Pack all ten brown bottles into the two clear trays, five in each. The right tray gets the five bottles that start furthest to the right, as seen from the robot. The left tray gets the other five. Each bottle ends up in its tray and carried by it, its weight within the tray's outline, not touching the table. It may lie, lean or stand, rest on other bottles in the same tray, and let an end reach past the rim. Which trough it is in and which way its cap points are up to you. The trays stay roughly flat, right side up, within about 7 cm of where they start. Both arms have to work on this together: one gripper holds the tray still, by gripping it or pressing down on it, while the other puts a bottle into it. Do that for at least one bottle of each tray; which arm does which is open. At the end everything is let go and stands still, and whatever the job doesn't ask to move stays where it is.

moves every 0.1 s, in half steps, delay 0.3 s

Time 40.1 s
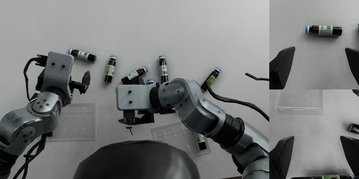C580 R490674273428570497496501600064e556644246 L463673296516571569597504474073e430635229

R525488521 L505494524
R525488521 L505494524500502500500
R523488519504498504500 L503494522500502498500
R511488515 L501490516
R509488515 L501490516
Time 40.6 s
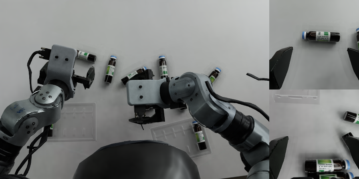C580 R496674275430571496495501600080e560642246 L466673299518572567596502472079e432636233

R511488515504498502500 L503488518502502500500
R517488517 L503488520
R515488517 L501490520
R513486517506498504500 L501490518502502498500
R511488515 L501488518
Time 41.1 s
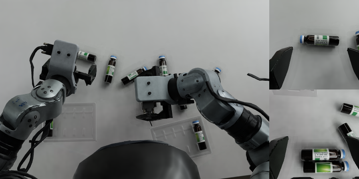C580 R500674277430572495494502600080e563641246 L467674301519573566596502471079e433636235

R509488515 L499488518
R509488515504500502500 L499488518
R509488515 L501488516
R507488514 L501486516502500500500
R505488514 L501486516
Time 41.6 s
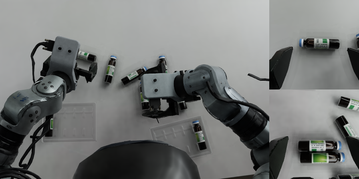C580 R503674278431572494493502600080e564640246 L467674303520573565595501469079e434636237

R505488514 L501486516
R507486514506498502500 L501488514
R507488512 L501486514
R507488512 L501486514504502498500
R505486514504498504500 L501484516
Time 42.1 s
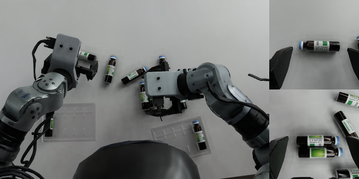C580 R505675279431572494494502600080e565639246 L467674304520574564595501469079e434636238

R505486514 L499484518
R505488514 L499484518
R505486516506500502500 L501486516
R505484516508500502500 L501486516502500498500
R503484514506500504500 L499484514
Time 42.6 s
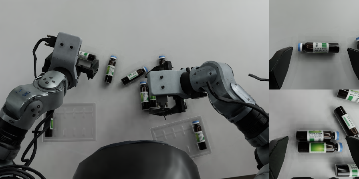C580 R507675279432573493493503600080e566638246 L468675304521574564595501468079e435636239

R499484514506500504500 L499484512
R497484510506498504500 L501484510
R497486510506500504500 L501484512
R497486510506500504500 L499486510
R498488508 L498492508
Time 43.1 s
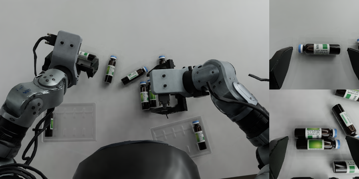C580 R508675280432573493493502600080e566638246 L468675305521574563595501468079e435635240

R498492506 L500496504
R498496504
hold
hold
hold
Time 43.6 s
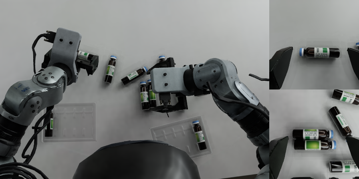C580 R508673281431572495493500600080e566638246 L468673306522573564595500468079e435635241

R502510498 L500510500
R504522496 L502520502
R508532496 L500530502
R506538496 L500536498
R504540494 L498536498
R502536494 L500530498
R504530494 L500526498
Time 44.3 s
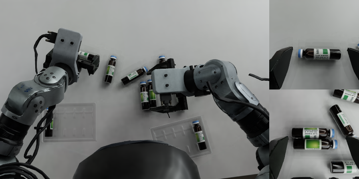C580 R508675281430571495492500600080e566638245 L468675307522573565595500468079e436636241

R502522494498500498460 L500518498502500502460
R502514494498500498460 L500512496500500502460
R502510494498500498460 L500506496500502502460
R504510494498500496460 L500508494498502502460
R504510494498500496460 L500506494498502502460
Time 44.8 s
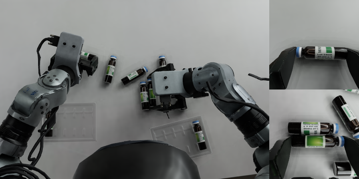C580 R509680281430571495492500600068e565640244 L468680307521573565595500469068e437638240

R504498494 L500494494
R502486494 L500482494
R502474496 L500472496
R498464498 L502460502
R500468502 L502466504
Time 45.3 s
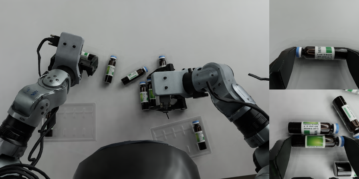C580 R509680281430571495492499600068e565640244 L468680307521573565595501468068e437638240

R498470496500498506490 L504472492504512496490
R501472488500496506490 L505474482504524494490
R501474486500496508490 L505474482506528494490
R501482482500496506490 L509478480506530494490
R501486478500496508490 L509486474506532492490
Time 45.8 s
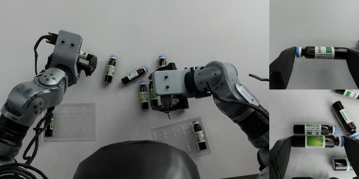C580 R509675280431572495492500600068e567638244 L468675305524574563593500464068e435635240

R501490478500496508490 L508492472506530494490
R501490478500496508490 L510492472506530494490
R501490478500496508490 L510490472506530494490
R503490476500496506490 L508490472506530494490
R503490476500496508490 L508490470506530494490
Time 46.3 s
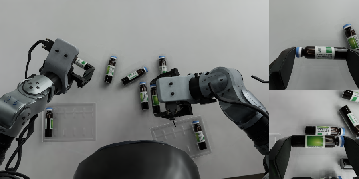C580 R510673276429570492490501599068e569638241 L469673300540571558584497445068e429630235

R501490476502496508490 L508492468506530494490
R501490476502496508490 L508492466506530496490
R501492484502496506490 L507492480504522496490
R501492484500496506490 L505494478504522496490
R501494478500496506490 L503496474504522496490
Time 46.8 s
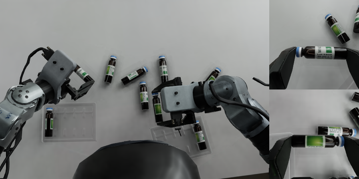C580 R511673270426567490487501599068e571638237 L470672293555568549570496428068e427627231

R503494474500496506490 L500498468504526496490
R501494480500496506490 L501496478504520498490
R501492482500496506490 L501498478504520498490
R503494478500496506490 L502498472504522496490
R504494472500496506490 L500500466504526496490
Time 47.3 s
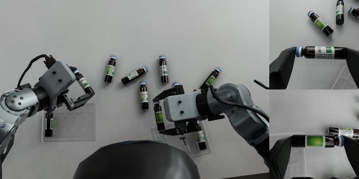C580 R512672266425565488485501599068e573637234 L471671287564565541557495418068e425625228

R501494478500498506490 L499498474504520496490
R501494480500498506490 L499498474504520498490
R501496478500498506490 L500500470502522498490
R503496474500496506490 L500500468502524498490
R501494478500496506490 L500500472502520496490
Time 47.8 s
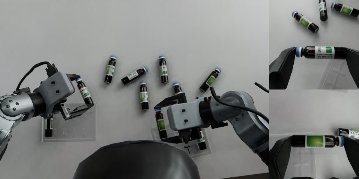C580 R513672262423563486483501598068e574636230 L472671281572562531543496410068e425624226

R501494480500496506490 L498500472502518498490
R501496480500498506490 L497502474502516498490
R501496480 L499500476502516498490
R501496482500498504490 L499502478502516498490
R501496484 L499502480500514498490
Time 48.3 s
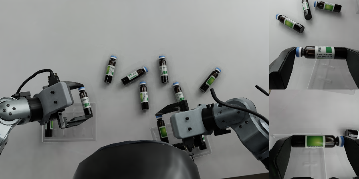C580 R514672258422561484481501598068e575636227 L473671275577560521528497404068e424623225

R501498486 L499502480500512498490
R501498488500498504490 L499502484500508498490
R501498488 L501502484500508498490
R503498488 L499502486500508498490
R505500488 L499502486500508498490
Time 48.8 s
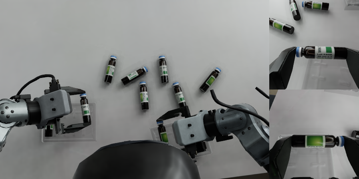C580 R514672254421559483480501598068e576635224 L473671271580559512516498401068e424623224

R503500490 L499502486500506498490
R501498490500498502490e497504488 L501502488498506498490
R501498490 L501502488498506498490
R501498488 L499502488500506500490
R503500486498498502490 L499500488500506498490
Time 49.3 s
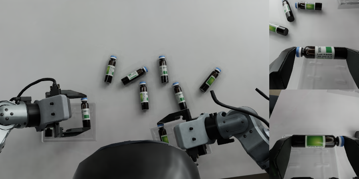C580 R514672253420558483479500598068e576634222 L473671268581558508511499401068e424623224

R501498488 L499500488500506498490
R501498488 L499500488500506498490
R503500488498498502490 L501502488500506500490
R503500486 L499502488498506500490
R501500488 L499502488498506500490
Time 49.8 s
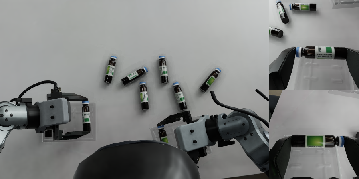C580 R515672252420558483479499598068e576635221 L473671266582557504506499400068e424623224

R503502488 L501500490500506498490
R503500490 L500502494
R500500492 L500502496
R500498494 L498502496
R500498494
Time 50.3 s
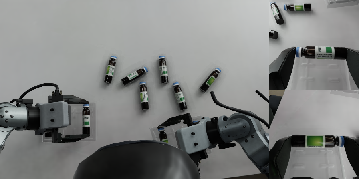C580 R515672250420557483478499598068e576634220 L474671264582557501502499400068e424623223

R500498494
R498498496
R498498496
hold
hold
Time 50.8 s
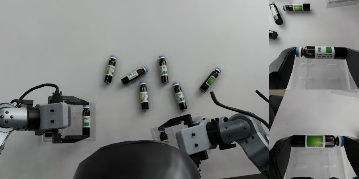C580 R515672250420557482478499598068e576634219 L474671264582557501501500400068e424624223

hold
hold
R498512498498500502490 L502510498
R496522496 L504522496498502500490
R496524494 L504524496
R498522496 L502520498
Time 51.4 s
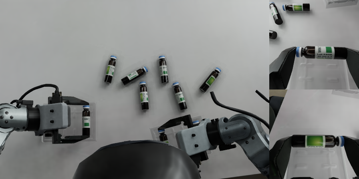C580 R515672249420557482478500598068e576634219 L473671264583556500501499400068e424624223

R498520500 L500516500
R498516502 L502514500
R498512502 L502510500
R500508500502498500514 L502506500502502500514
R500506502502498500508 L502502502502502500507
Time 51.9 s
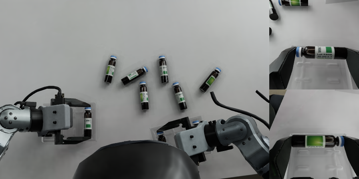C580 R514675248419556481478501597068e575635219 L474675263583556499501498400068e425627224

R500504502502498500506 L502500502502502500506
hold
hold
hold
hold
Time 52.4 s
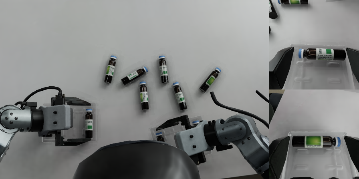C580 R515676249419556481477500597076e575636219 L474676263583556499500498400075e426627224

R500490500 L500488500
R504476500 L496476500
R504466502 L496468500
R505468510496518498495 L504468508500494500495
R505472516494534496495 L513472515498488500495
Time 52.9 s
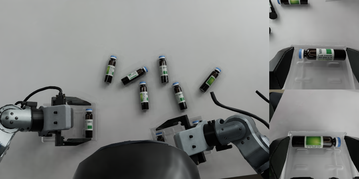C580 R515676249419556481477500597076e575636219 L474676263582557499499499400075e426627224

R509482525494544492493 L519480523498484502492
R510488531497546490495 L521488525500484502495
R510494533497546490493 L523494527500484502493
R510496531494546492495 L523496527500484502495
R509498523496532494500 L519498519498488502500
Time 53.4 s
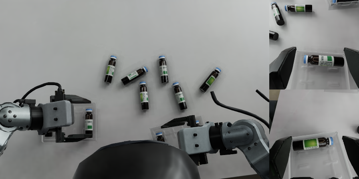C580 R516671251419558493494504600069e577633215 L475671265582558503505498400068e424623224

R511498521496530494494 L517500515498488502495
R511498523496534492494 L519500517498488502495
R509498519496530494500 L519498515498490500500
R509500519494530494495 L519500517498490502495
R511502521494532494495 L521500519498488502495
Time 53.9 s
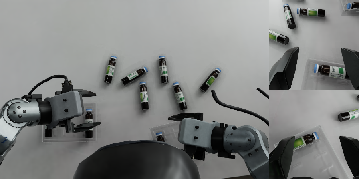C580 R517671257423563514522506597060e575633211 L479670271580559511515499401059e425624226

R509502519494530494500 L519500517498490502500
R511502521496530492495 L519502517498490502495
R513502523496532492495 L521502521498488502495
R511500519496530494500 L521500519498490502500
R511502519494530494494 L519502517498490502495
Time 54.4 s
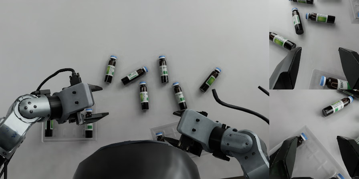C580 R519671261431567528544507589053e572636210 L483670275578561517523499403052e426627228

R513502521494532492495 L521502519498490502495
R513504519494530492500 L521502517498490502500
R513504515494528492495 L519502519498490502495
R509502517494530494495 L521504519498488502495
R505500514494528496500 L521502521500490502500
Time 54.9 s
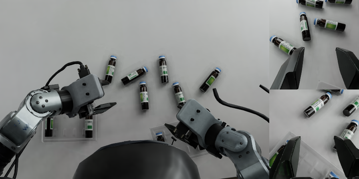C580 R521671267442570542564507576046e568640212 L488671280575562523531498405045e428630232

R507502512494526496494 L517504519500490502495
R511502513494524492495 L517502519500492502495
R509502515496524494500 L517502519498490502500
R509502511496520494500 L513502517498492504500
R512504509496518494495 L509504515498492502495
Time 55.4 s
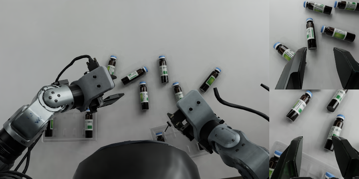C580 R523672271456574550579507560038e566643217 L492671284573563528537499407037e431633236

R509502511498516494495e485508515 L509504515500494502495
R508504508498514494500 L511502515500494502500
R504506506496514496500 L511500513
R504504506496512498500 L509500511500494502500
R502504504496510498500 L507500510
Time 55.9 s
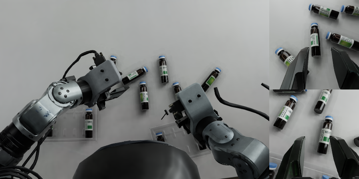C580 R525672274466576555588504548033e559648220 L495672287570564531542498409031e434635238

R502502504496508498500 L508500508
R500502502496508500500 L506498508500496500500
R500502504496506500500 L506500508
R502502504498506500500e508496506 L508498508
R502502504498506498500e512496507 L507496510502496500500
